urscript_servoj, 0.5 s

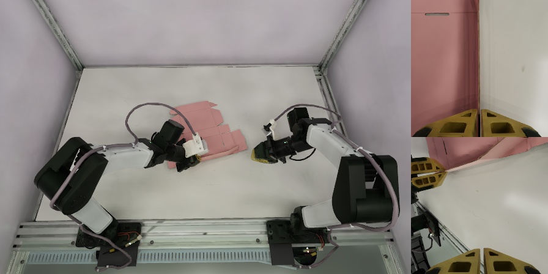R joints 1 84 47 -53 -50 1, 226 -174 102, -1 77 -64, 0 -64 -77, 0. L joints -38 96 43 -1 25 29, 253 19 38, 16 -65 -74, -97 -24 1, 1. Camera -112 -5 852, 49 -1 -87, -2 -100 0
servoj([0.0192, 1.4635, 0.8273, -0.9166, -0.8678, 0.0109]) # right
rq_move(255) # right
servoj([-0.6636, 1.6730, 0.7493, -0.0202, 0.4277, 0.5134]) # left
rq_move(251) # left

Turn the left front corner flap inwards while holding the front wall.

servoj([-0.5079, 1.6559, 0.8044, -0.1813, 0.7438, 0.8406]) # left
rq_move(255) # left
